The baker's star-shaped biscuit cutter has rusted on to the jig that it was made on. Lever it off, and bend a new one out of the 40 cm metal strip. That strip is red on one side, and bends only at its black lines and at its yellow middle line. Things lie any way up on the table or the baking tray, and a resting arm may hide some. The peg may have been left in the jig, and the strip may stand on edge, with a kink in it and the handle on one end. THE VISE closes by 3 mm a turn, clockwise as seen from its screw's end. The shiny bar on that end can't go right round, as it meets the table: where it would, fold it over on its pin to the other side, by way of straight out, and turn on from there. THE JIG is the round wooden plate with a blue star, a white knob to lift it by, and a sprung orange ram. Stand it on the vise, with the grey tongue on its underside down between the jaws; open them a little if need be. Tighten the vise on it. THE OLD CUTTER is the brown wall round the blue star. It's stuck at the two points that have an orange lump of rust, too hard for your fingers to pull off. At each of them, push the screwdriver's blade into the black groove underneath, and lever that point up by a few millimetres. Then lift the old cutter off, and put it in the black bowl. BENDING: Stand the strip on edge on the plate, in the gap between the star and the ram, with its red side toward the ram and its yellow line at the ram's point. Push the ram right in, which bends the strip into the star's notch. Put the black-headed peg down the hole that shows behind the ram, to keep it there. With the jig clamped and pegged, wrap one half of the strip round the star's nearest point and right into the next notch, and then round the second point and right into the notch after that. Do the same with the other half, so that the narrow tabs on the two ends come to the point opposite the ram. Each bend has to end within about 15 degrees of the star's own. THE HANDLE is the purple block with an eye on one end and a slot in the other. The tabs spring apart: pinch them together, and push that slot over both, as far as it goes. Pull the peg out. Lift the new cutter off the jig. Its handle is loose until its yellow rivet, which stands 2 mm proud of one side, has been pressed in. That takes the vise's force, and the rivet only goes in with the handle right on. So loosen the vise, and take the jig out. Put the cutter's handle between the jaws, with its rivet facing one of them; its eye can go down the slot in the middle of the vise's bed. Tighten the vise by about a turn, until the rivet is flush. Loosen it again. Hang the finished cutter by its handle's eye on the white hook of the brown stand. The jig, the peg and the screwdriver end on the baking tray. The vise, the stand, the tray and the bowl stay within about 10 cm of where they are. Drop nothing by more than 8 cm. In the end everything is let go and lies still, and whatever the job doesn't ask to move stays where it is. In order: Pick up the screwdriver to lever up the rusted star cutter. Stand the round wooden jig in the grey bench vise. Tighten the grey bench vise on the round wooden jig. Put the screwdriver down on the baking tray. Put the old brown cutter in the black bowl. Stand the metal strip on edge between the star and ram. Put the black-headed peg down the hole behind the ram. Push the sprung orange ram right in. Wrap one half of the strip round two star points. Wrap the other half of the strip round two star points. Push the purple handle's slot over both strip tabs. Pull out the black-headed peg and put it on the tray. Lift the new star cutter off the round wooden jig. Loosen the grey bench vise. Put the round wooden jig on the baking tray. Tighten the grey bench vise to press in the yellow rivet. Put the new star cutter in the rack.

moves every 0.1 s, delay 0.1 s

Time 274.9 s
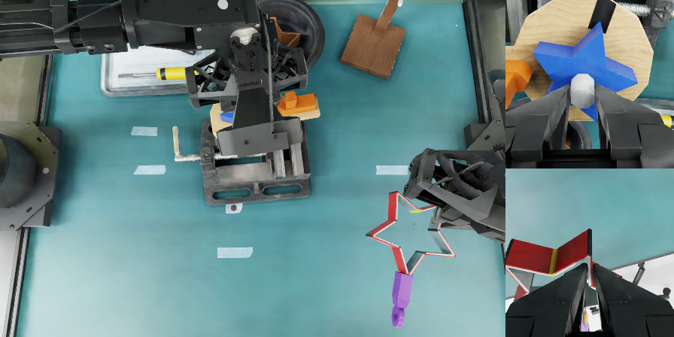C576 R554614261493599485592501461003 L495632309500600499401500484018

L453512531500493502490
L453513531500493503490
L453514532500493503490
L453514532500493503490
L452514532500493503490
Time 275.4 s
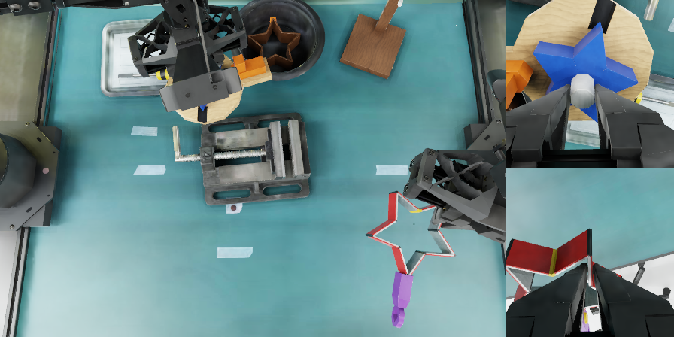C576 R554614261493599485592501461003 L477633324501600500404501472018

L452515531499493503490
L452515531499493503490
L452516530499492503490
L452516529498493504490
L453516529498493504490
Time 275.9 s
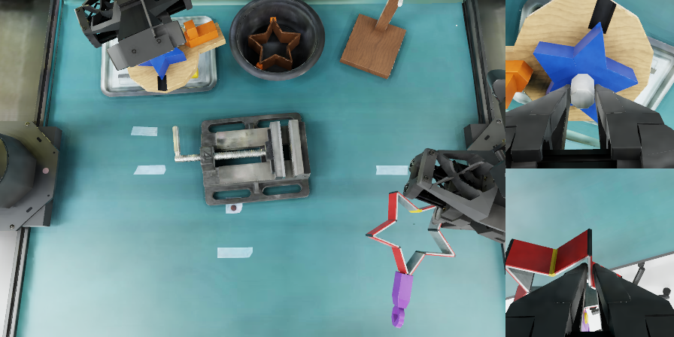C576 R554614261493599485592501461003 L458635339502600502408502461018

L452517529498493504490
L452517529498493503490
L457520525498493503490
L463522520497494503490
L477527509497497504490
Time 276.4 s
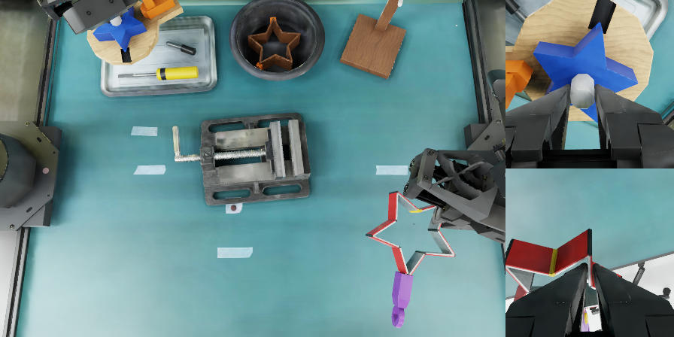C576 R554614261493599485592501461003 L440637354502600503413503451018

L488531502496499503490
L495529497496501503490
L495527495495501504490
L494523495495500504490
L494520495495500504490
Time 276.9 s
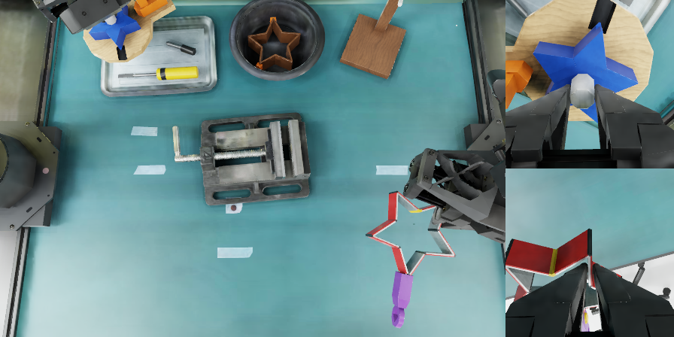C576 R554614261493599485592501461003 L437641356503600504414504449018

L494519495495500504490
L494519495495500504490
L495518495495500504490
L496513496496501503490
L497508498498500502490
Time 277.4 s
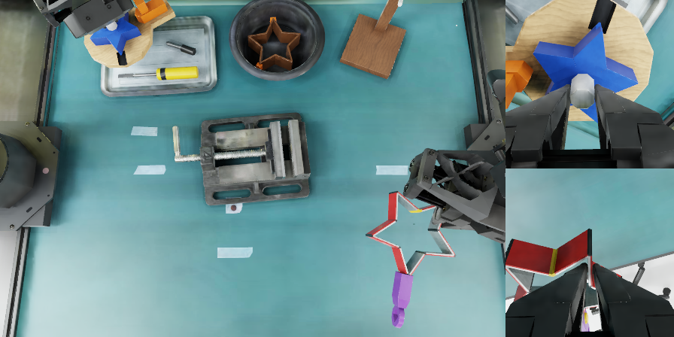C576 R554614261493599485592501461003 L436645355500600502414501449018

L498504499
L499502499
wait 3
L500503500
L501506500
L500508500
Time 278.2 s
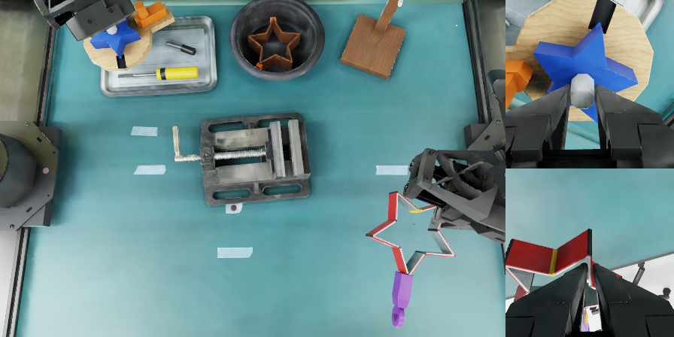C576 R554614261493599485592501461003 L436647355499600500414499450018

L500507500
L500507500
L500507500
L500508500
L500508500
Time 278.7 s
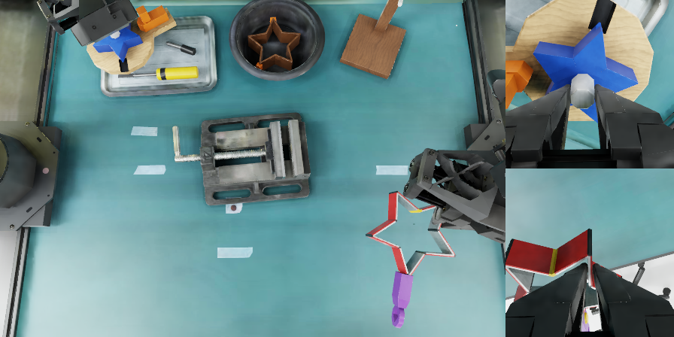C576 R554614261493599485592501461003 L436650355499600500414499450018

L501508500
L500507500
L500505500
L500500500
hold
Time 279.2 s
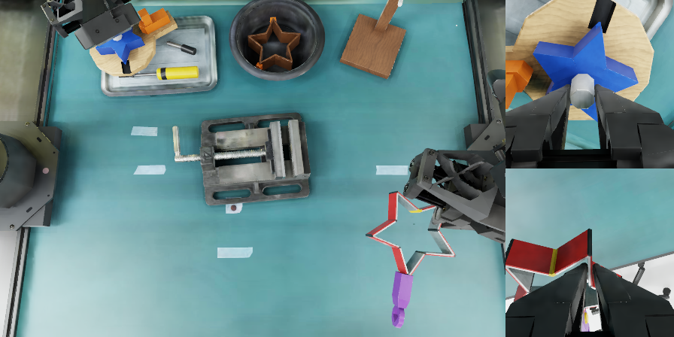C576 R554614261493599485592501461003 L436652355499600501414500450018

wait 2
R493500508509499499498 L500500500500500500506
R486500516519497499498
R480498520525495499498 L500500500500500500514
R479497522526495499498 L500500500500500500509
R478497523527495499498 L500500500500500500517
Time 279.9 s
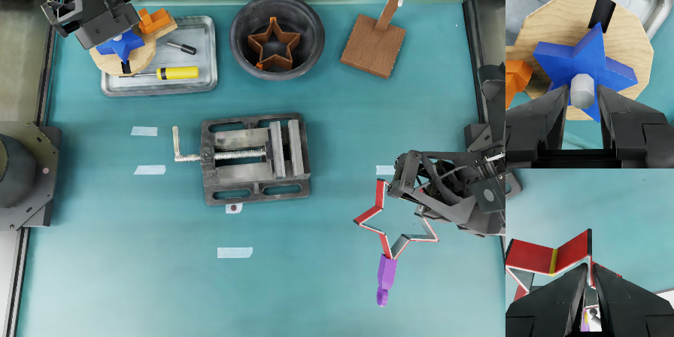C576 R550614267496600506594506465003 L436652355499600501414500450025

R478497523527496499498 L500499500500500500512
R478497523527496499498 L500499500500500500507
R478496523527495499498
R479495524528495499498 L501481501
R478494524528495500498 L501463501
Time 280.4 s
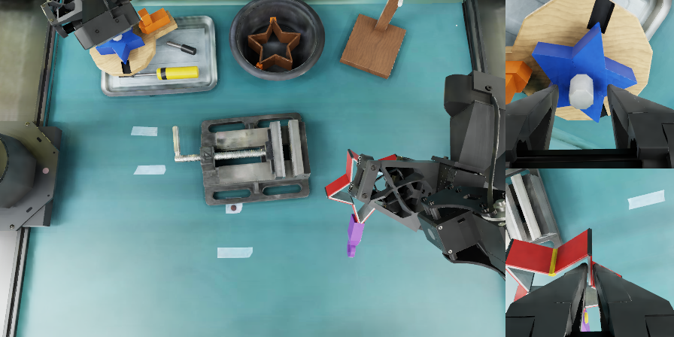C576 R541615277499589545596513477003 L435652355498600500414499450039

R478493524528495500498 L504451498500498500500
R478494523528496500498 L507449495499496500500
R478493523528496500498 L518463478491486503500
R478493523528495500498 L530478460483478507500
R479491523528495500498 L538489448477473509500
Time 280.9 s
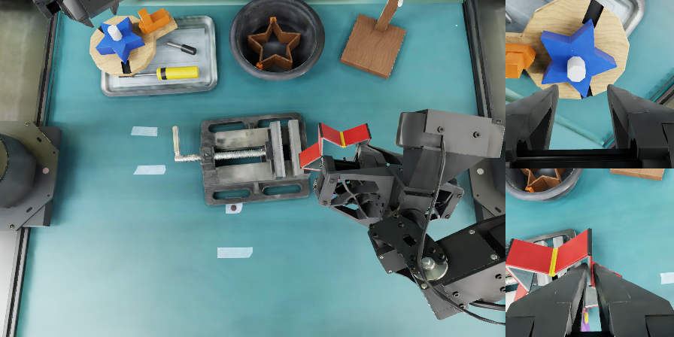C576 R533616287498564576598515490003 L438637351495599491422490438039

R479491523528495500498 L540494445475472510500
R480494521527495500498 L540495444474471511500
R482497521525496500498 L541495444474470510500
R485501517518497500498 L541495443474471510500
R487504516513499500498 L541494444473470509500
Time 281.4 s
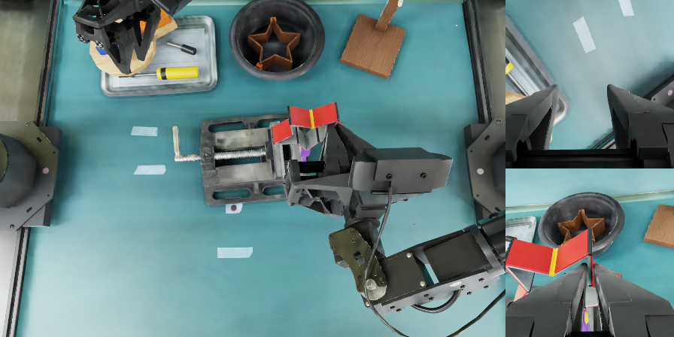C576 R524616295492533594599514504003 L453635326491587451465451420039

R489509514508500501498 L538494448475473508500
R490511511504500501498 L534494453478476507500
R494506508 L524497463484483505500
R497499506 L517497474489489502500
R499495505 L509498485494495500500
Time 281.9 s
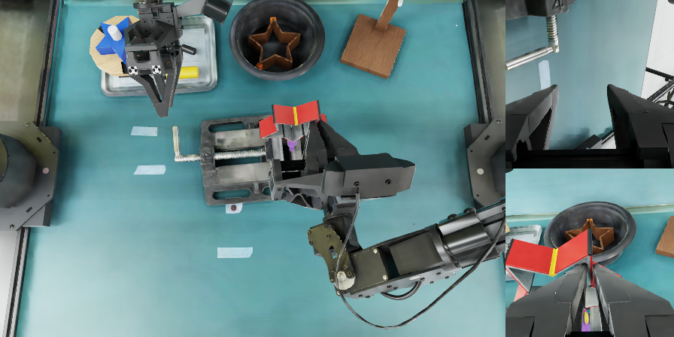C576 R520621298491526596599512506003 L466634308504567426503426433039

R499494505 L504498492497498500500
R499493505 L501499494
R499493505 L501499495
R500494504 L501499495
R500496503 L501499495
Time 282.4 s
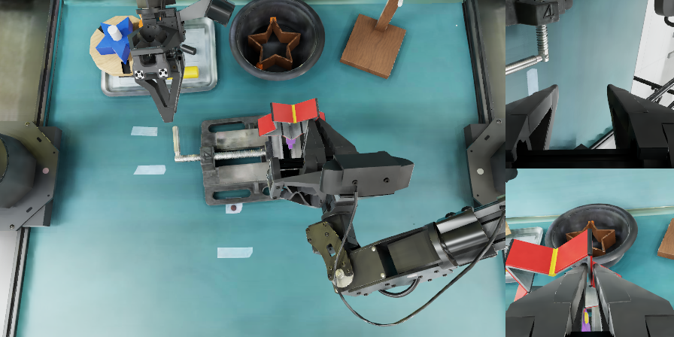C576 R519621299491525596599513506003 L468634306506565424506424435039

R501496501 L501499496
R501497501 L500499498
R501497500
R501498500
hold
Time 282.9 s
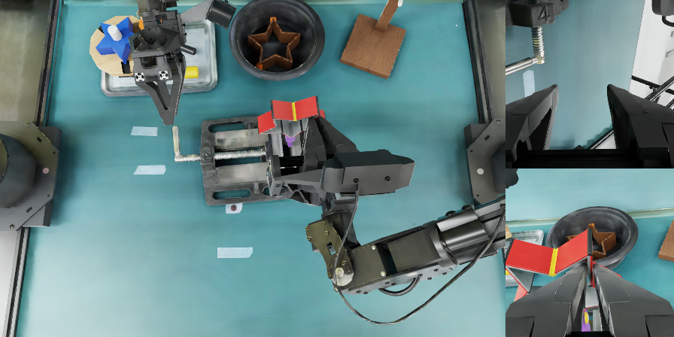C576 R519620299491525597599513506003 L468634305506565424506424436039

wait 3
R500500499
R500501497
R500502496
R499503494
R498504493501500500498
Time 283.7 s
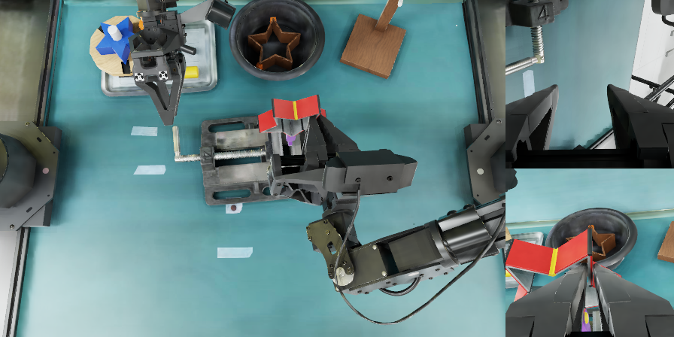C576 R520619299492524597599514505003 L468634305506564424506424436039

R498505492
R497509491
R497511491
R497514491
R498516493
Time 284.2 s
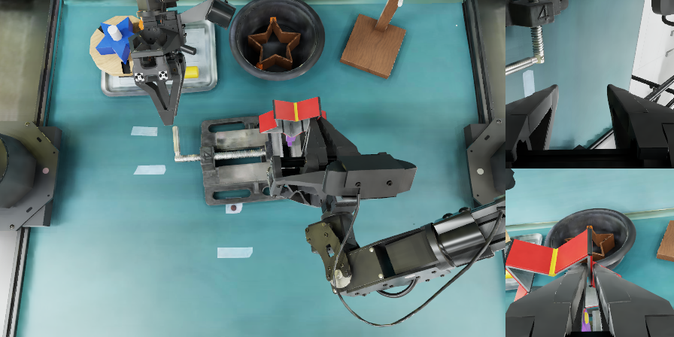C576 R520620299493523597599515504003 L468634305506564424506424436039

R497518493
R498519494
R499516494500498497498
R499511494500498497498
R500509494
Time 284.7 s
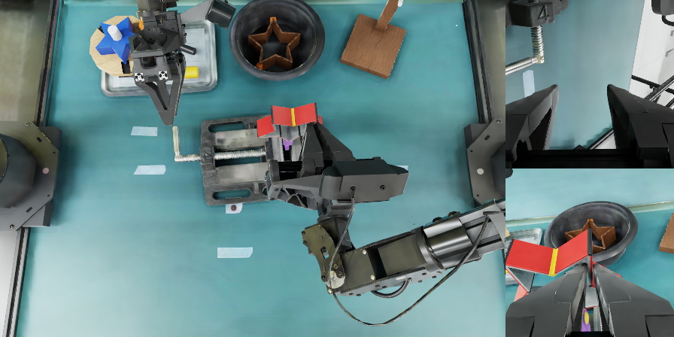C576 R519624298492523597599516504003 L468634305506564424506424436039

R500508495
R500509494
R500509494
R500506495
R500503498
hold
